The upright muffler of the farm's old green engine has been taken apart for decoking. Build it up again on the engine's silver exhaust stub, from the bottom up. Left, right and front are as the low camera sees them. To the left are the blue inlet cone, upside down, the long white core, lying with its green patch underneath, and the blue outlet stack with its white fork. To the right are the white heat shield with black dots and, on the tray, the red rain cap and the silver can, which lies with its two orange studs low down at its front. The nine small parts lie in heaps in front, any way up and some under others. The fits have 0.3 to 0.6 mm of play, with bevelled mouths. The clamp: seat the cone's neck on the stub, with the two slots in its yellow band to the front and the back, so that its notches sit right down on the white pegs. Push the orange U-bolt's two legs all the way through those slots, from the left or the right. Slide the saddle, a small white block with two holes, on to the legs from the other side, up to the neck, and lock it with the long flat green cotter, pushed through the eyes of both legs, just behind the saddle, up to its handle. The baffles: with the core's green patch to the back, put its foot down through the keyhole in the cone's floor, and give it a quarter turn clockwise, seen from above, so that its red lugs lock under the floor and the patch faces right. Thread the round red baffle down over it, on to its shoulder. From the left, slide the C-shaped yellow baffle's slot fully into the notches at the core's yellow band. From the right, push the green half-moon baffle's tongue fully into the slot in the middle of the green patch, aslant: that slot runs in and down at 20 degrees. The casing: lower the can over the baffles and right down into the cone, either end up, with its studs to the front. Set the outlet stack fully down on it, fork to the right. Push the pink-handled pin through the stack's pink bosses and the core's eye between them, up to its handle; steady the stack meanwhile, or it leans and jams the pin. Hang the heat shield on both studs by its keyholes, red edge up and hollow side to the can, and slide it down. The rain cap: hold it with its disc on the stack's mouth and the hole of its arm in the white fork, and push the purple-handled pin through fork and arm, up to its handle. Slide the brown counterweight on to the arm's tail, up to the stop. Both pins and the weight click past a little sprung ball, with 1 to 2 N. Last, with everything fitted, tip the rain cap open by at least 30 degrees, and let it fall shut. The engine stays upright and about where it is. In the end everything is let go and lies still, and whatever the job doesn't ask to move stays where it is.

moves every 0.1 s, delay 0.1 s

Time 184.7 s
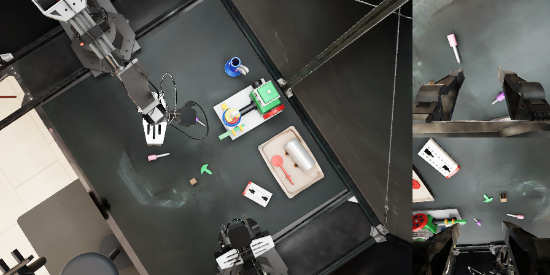C588 R519720199477582553408501460058 L465741260496599484509516598049

L548526438508535488500
L546530442506529490500
L544532447505524491500
L533525462504516493500
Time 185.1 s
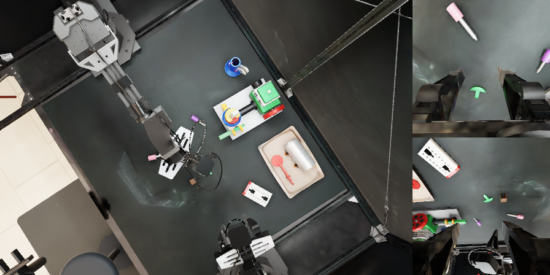C588 R519720199477582553408501460058 L479750243503600492542506591049

L522516473502511495500
L511506484500506496500
L504501489500504497500
L502499492499503498500
